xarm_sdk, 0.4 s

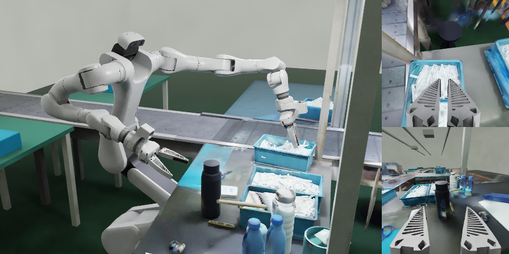R 214 -248 177, 93 3 -37, 1 -100 -4, 119. L 540 352 115, 34 -1 -94, -3 -100 0, 22. Base. Camera 849 -1392 824, -42 84 -34, 89 45 0
right.set_servo_cartesian([214.1, -247.6, 176.6, -173.5, -68.3, -5.4])
right.set_gripper_position(840)
left.set_servo_cartesian([540.1, 351.6, 114.6, 179.9, -20.2, -1.6])
left.set_gripper_position(153)
base.move(0.0, 0.0, 0.0)

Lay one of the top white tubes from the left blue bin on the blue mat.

right.set_servo_cartesian([214.0, -247.6, 176.4, -173.5, -68.3, -5.3])
left.set_servo_cartesian([543.0, 351.5, 103.5, 179.6, -20.0, -2.0])
